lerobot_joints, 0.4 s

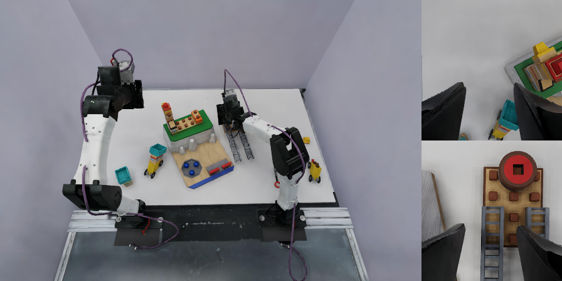R joints 28 114 81 -8 12 10, 474 -85 94, 76 16 -63, 21 -98 1, 56. L joints 0 84 101 -52 0 0, 382 296 329, 80 -2 -60, -2 -100 1, 56. Camera -173 14 950, 51 -2 -86, -1 -100 1
{"right_j1.pos": 27.8, "right_j2.pos": 113.7, "right_j3.pos": 80.7, "right_j4.pos": -8.5, "right_j5.pos": 12.3, "right_j6.pos": 10.1, "right_grip.pos": 62, "left_j1.pos": -0.2, "left_j2.pos": 84.3, "left_j3.pos": 100.6, "left_j4.pos": -52.5, "left_j5.pos": 0.1, "left_j6.pos": 0.0, "left_grip.pos": 62}

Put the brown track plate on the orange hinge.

{"right_j1.pos": 27.1, "right_j2.pos": 117.6, "right_j3.pos": 78.9, "right_j4.pos": -1.6, "right_j5.pos": 11.9, "right_j6.pos": 9.6, "right_grip.pos": 61, "left_j1.pos": -0.2, "left_j2.pos": 84.3, "left_j3.pos": 100.6, "left_j4.pos": -52.5, "left_j5.pos": 0.1, "left_j6.pos": 0.0, "left_grip.pos": 62}
